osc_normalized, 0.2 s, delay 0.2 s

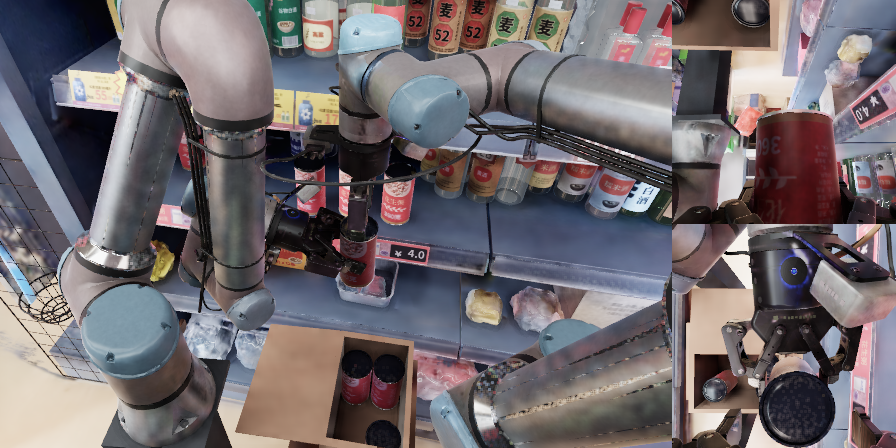R 230 -4 -128, 0 -1 -100, 100 -9 0, 88. L 232 -9 -209, -4 -94 -34, 100 -4 0, 66. Camera -328 -6 373, 74 6 -67, 8 -100 0

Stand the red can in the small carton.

[0.000, 0.000, 0.000, 0.000, 0.000, 0.000, -1.00, -0.001, -0.002, 0.012, 0.000, 0.000, 0.000, 0.42]
